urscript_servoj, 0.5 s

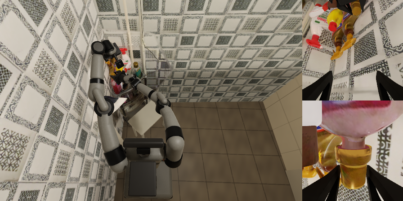R joints -69 -13 -66 -45 -114 -3 9, 593 266 246, 53 81 -26, -84 54 0, 36. L joints -115 19 -76 -23 -7 -54 -83, 552 228 490, 40 30 -86, -63 78 -2, 59. Camera -158 -35 1229, 47 0 -88, 0 -100 0
servoj([-1.1985, -0.2292, -1.1484, -0.7852, -1.9887, -0.0597, 0.1568]) # right
rq_move(153) # right
servoj([-2.0032, 0.3356, -1.3265, -0.4027, -0.1178, -0.9463, -1.4477]) # left
rq_move(88) # left

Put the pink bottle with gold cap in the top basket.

servoj([-1.1767, -0.2444, -1.1459, -0.7628, -2.0016, -0.0476, 0.1764]) # right
rq_move(255) # right
rq_move(85) # left
